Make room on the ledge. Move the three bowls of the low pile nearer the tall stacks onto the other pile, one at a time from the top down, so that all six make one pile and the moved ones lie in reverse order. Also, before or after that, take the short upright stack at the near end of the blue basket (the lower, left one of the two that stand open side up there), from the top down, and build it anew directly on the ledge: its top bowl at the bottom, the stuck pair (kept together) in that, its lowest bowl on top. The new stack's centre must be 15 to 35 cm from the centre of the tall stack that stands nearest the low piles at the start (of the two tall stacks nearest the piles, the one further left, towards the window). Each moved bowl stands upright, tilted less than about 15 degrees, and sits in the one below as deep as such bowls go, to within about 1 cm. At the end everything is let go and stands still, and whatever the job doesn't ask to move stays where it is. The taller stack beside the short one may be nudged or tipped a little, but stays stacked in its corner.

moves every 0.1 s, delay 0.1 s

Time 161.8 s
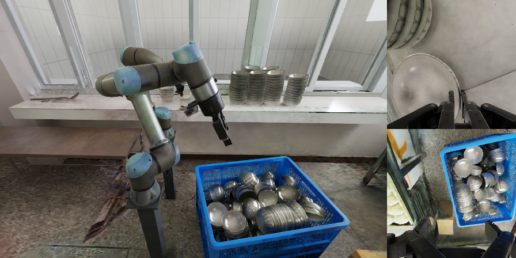C531 R533583373546589498506499600087 L470641649516594529454534418003

hold
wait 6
L500494499
L499488498
L499483498
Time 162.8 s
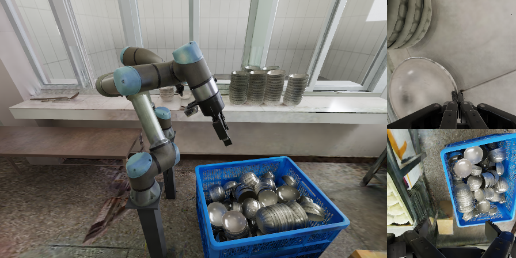C531 R533583373546589498506499600087 L470639648516594529454533417003

L500481499
L500481499
L499481499
L499482499
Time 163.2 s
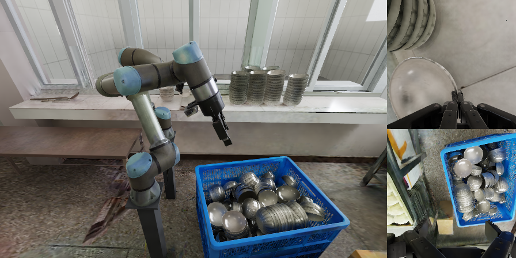C531 R533583373546589498506499600087 L470634648516594529454533417003

L499481499
L500485499
L500491500
L500497500
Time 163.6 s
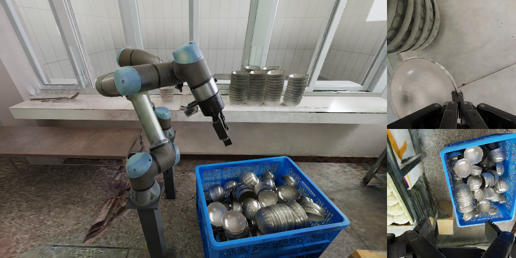C531 R533583373546589498506499600087 L469629647516594529454533417003

hold
hold
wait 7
L496492501500501500498
L485471503499504500498
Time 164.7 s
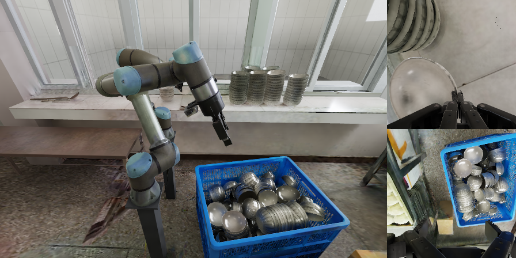C531 R533583373546589498506499600087 L469629647516594529454533418003

L470444502500507501498
L460427498500509501498
L460428492501508500498
L470448492500506500498
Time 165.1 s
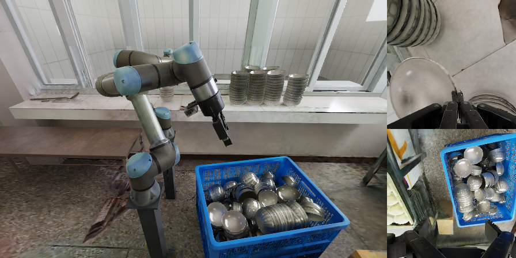C531 R533583373546589498506499600087 L457606647518594527446533422003

L485475494
L496494498
hold
hold
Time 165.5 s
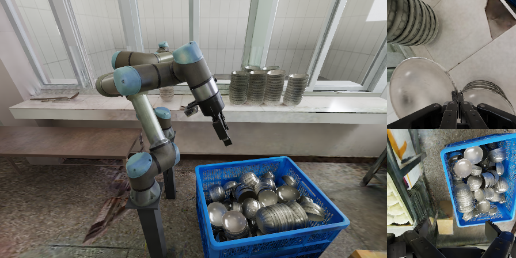C531 R533583373546589498506499600087 L453600645519594527444533424003

hold
L497501500
L486502499500503500497
L471504497499507501498
L457505494499511501498
L450505492499513501498
L447504490500514501498
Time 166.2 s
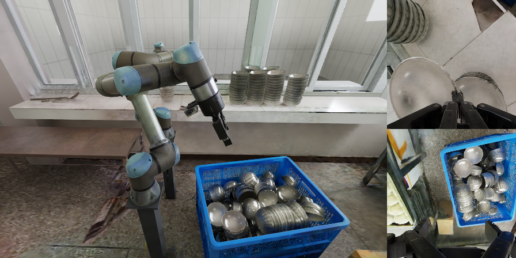C531 R533583373546589498506499600087 L438601643521595524434532432003

L449503488501514500498
L454502487501512500498
L463501489501509499498
L477501493501506500498
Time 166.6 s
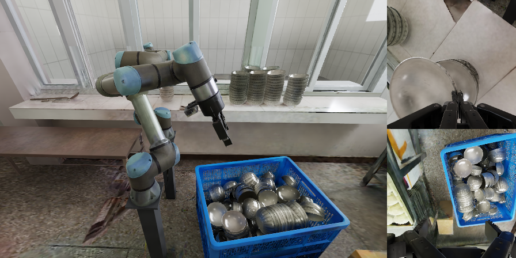C531 R533583373546589498506499600087 L423602639524595522425533442003

L490501497501503499498
L498501499
hold
hold
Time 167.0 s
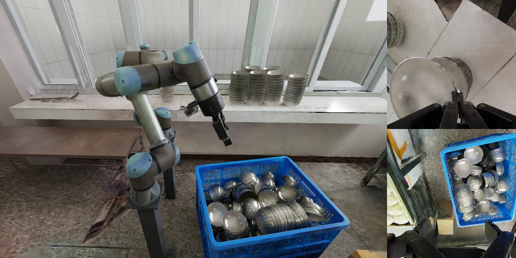C531 R533583373546589498506499600087 L421602638526594522425534444003

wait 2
L500506500
L500512500
L500517500
L500517500
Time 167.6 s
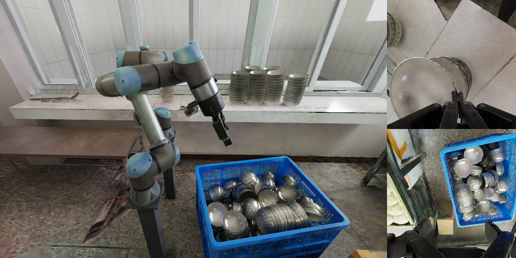C531 R533583373546589498506499600087 L421606638526594522425534444003

L500517500
L500516500
L500516501
L500515501
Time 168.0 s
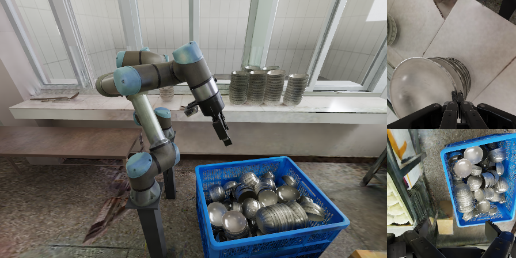C531 R533583373546589498506499600087 L421612638526594522424534444003

L500513500
L500510500
L500509500
L500506500499500500524
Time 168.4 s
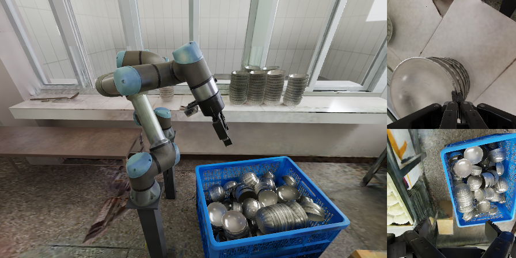C531 R533583373546589498506499600087 L421615638526594522425534444003

L500504500499500500524
L500501500499500500524
L500500500500500500513
hold
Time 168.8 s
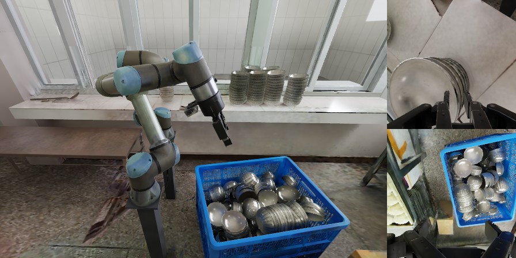C531 R533583373546589498506499600087 L421616638526594521425533443027

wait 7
L499494500
L498488499
L497483498
L497483497
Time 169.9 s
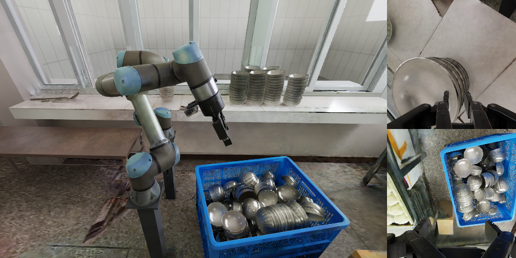C531 R533583373546589498506499600087 L420613638526594521425533443027

L497483497
L498487498
L499493500
hold
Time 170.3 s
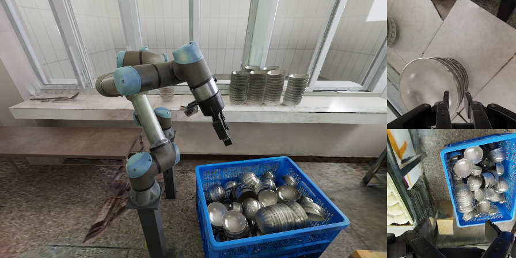C531 R533583373546589498506499600087 L420608637526594521425533443027

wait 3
L506497501500501500500
L522487501499505500500
L546473501498511501500
L569459497498517502500
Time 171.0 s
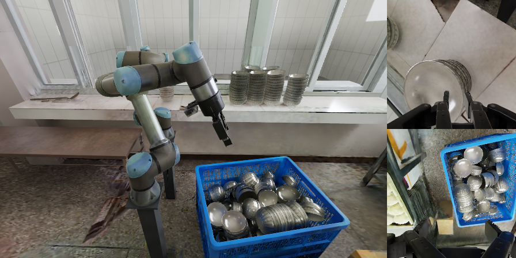C531 R533583373546589498506499600087 L430602637527595518420532449027

L584450490497521502500
L591444478497523502500
L590441466497524503500
L583442455498524504500
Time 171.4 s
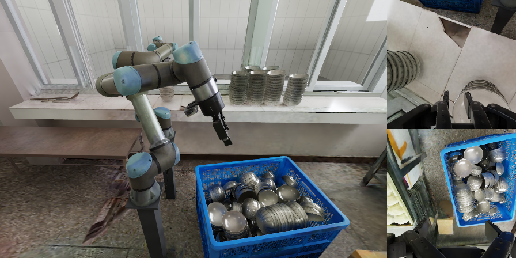C531 R533583373546589498506499600087 L462583629527596506408528473027

L571446450498523504500
L556454451498520503500
L539465459499515502500
L522478473499510501500
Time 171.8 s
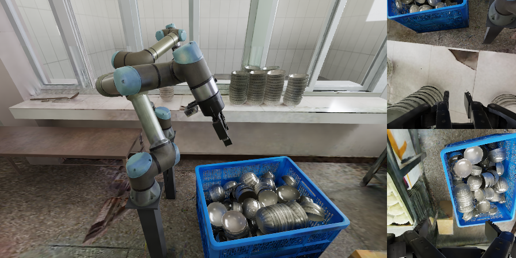C531 R533583373546589498506499600087 L481567613524597498403524495027

L509490487500504501500
L502497496
hold
hold
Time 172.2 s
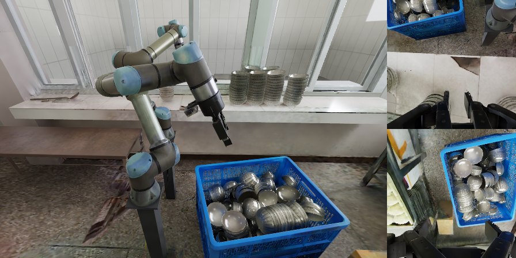C531 R533583373546589498506499600087 L482565611524597497403524497027

hold
L503502501500501500500
L515507504500503500500
L533514508499507501500
L553524510499511502500
L570532508499514503500
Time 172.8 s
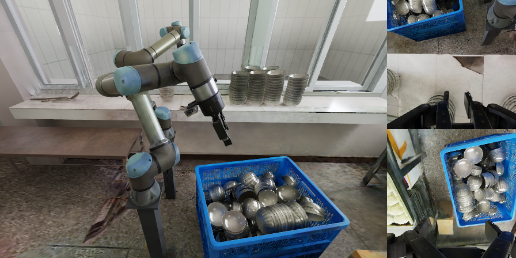C531 R533583373546589498506499600087 L495571614522597494403522506027

L587541503499517503500
L602551493499520503500
L615562479499522504500
L623572461499525504500
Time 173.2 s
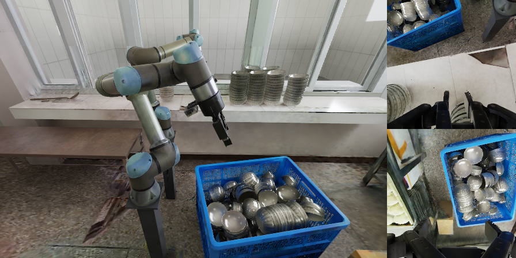C531 R533583373546589498506499600087 L526587612517598490405519526027

L581550469499516503500
L582556456500518503500
L589568435500520504500
L580562440500519504500
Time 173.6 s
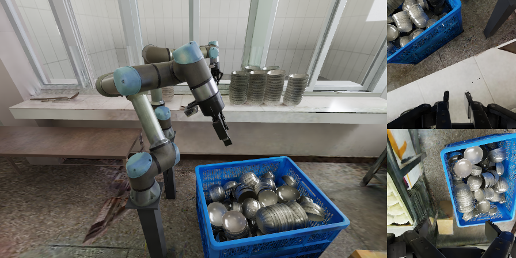C531 R533583373546589498506499600087 L565612591508599485416515552027

L572567426500519504500
L571579405501522504500
L563572412501520503500
L548575403501520503500
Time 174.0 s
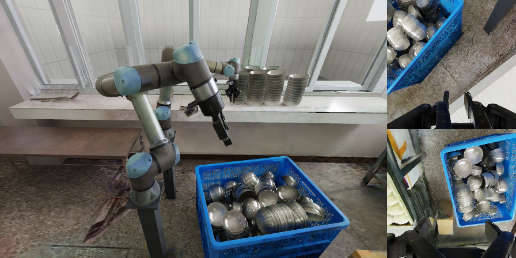C531 R533583373546589498506499600087 L587636563501599485429511570027

L539585385502522503500
L533577394502520504500
L517578394502520504500
L503586381502522503500
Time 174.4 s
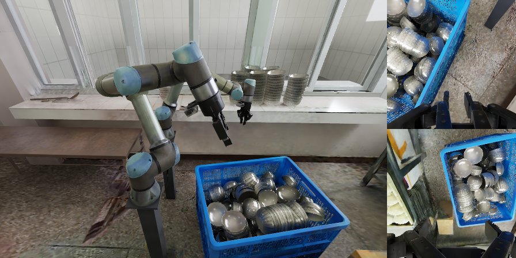C531 R533583373546589498506499600087 L597659532495599487445508583027

L501578392502520503500
L485576398503519503500
L471581395503521503500
L472573404502519502500
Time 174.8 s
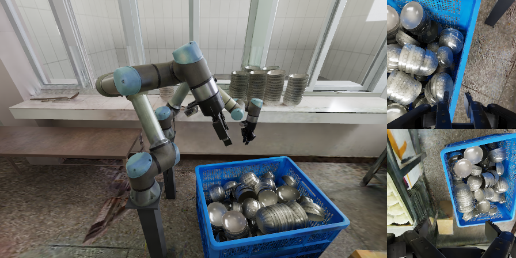C531 R533583373546589498506499600087 L594691487488599493471503596027

L462569417502517502500
L452572417503518502500
L455564426503517502500
L452558439503515501500
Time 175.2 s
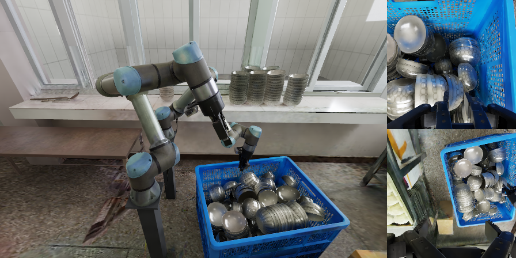C531 R533583373546589498506499600087 L578716457484599500494499600027

L447558445502515501500
L427574431503520501500
L434562449503517501500
L445549463503514501500
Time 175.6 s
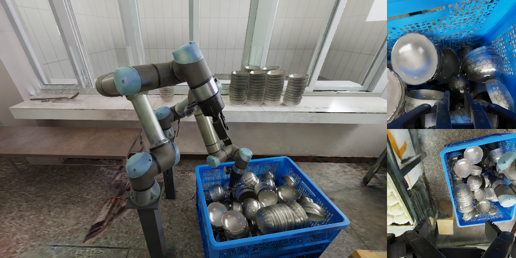C531 R533583373546589498506499600087 L555739435484599506516496599027

L459537476502510501500
L475523487501506500500
L488510495
L497503499
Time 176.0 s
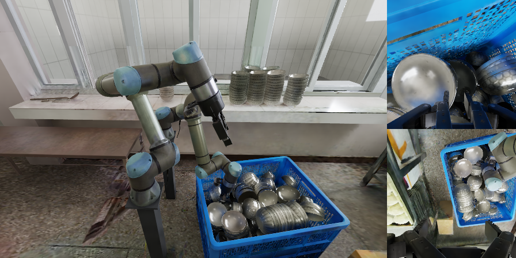C531 R533583373546589498506499600087 L547746430485598509523495597027

hold
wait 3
L499507501
L498512501
L498517500499500501500
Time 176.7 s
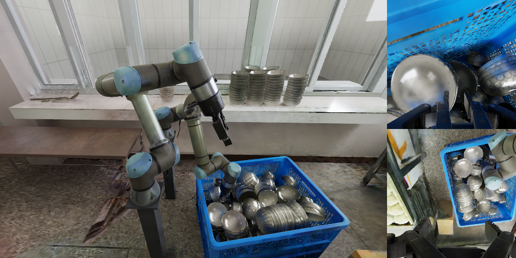C531 R533583373546589498506499600087 L546748431484598509523495597027

L498516499
L499513499
L499512501
L499513500
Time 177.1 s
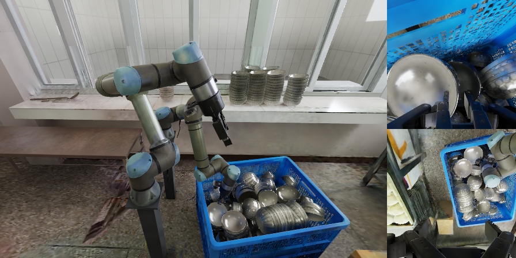C531 R533583373546589498506499600087 L546754431484598508523496597027

L498516501499500501500
L498517500
L498513500
L500507500499499500474
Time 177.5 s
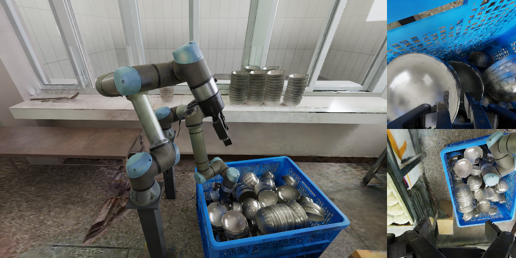C531 R533583373546589498506499600087 L545759431483598508523497597027

L500501499499499500474
L500500500499500500474
L500500501500500500488
L500500501500500500495
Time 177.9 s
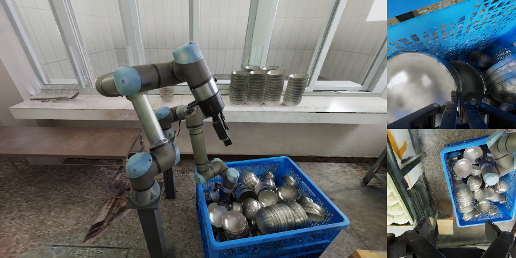C531 R533583373546589498506499600087 L545759431483598507523497597005

L500500500500500500495
L500500500500500500495
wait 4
L500494503
L500489505
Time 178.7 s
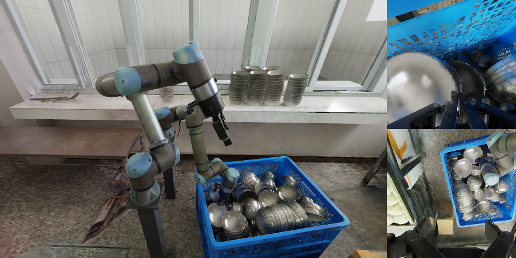C531 R533583373546589498506499600087 L545759431483598507523497597005

L500484507
L501483506
L500483507
L500483506
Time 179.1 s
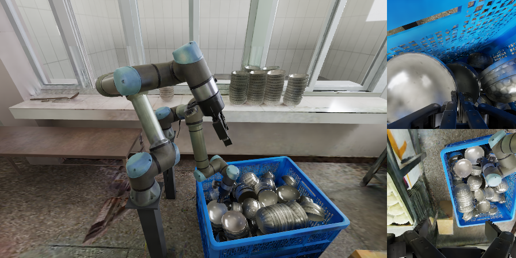C531 R533583373546589498506499600087 L545753434483598507523497597005

L500483506
L501483506
L501487505
L501487506
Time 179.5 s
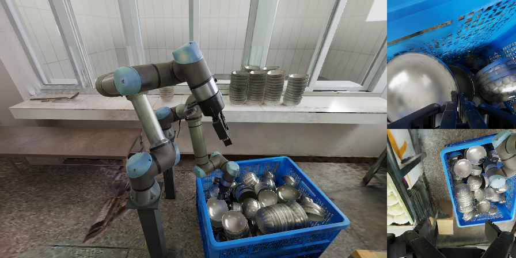C531 R533583373546589498506499600087 L545749436483598507523497597005

L501487507
L501485509
L501486510
L501485510
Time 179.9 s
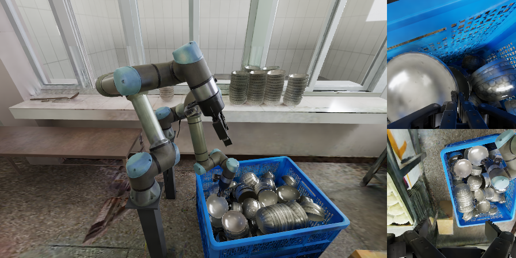C531 R533583373546589498506499600087 L545744439483598507523497597005

L501485510
L501485510
L501485510
L501488508
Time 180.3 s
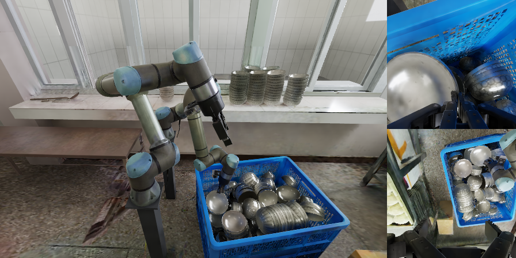C531 R533583373546589498506499600087 L545739442483598507523497597005

L501493504
L501498501
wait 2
L506493503500498499496
L522476515499490498496
